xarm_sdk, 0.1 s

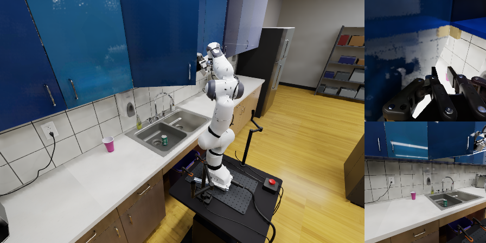R 410 -151 637, 37 89 -27, 92 -39 -2, 24. Camera -358 853 977, 52 -69 -51, -80 -60 0
arm.set_servo_cartesian([409.9, -151.3, 637.1, -175.9, -74.3, 63.0])
arm.set_gripper_position(238)

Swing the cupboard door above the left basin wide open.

arm.set_servo_cartesian([426.5, -111.2, 635.4, -180.8, -74.8, 67.1])
